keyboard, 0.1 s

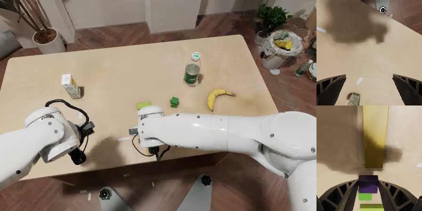R -29 733 297, -6 94 34, -99 0 -16, 26. L -269 640 224, -20 94 28, -82 0 -57, 70. Camera 772, 1 88 48, 100 -1 0

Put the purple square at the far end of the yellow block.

R> x10
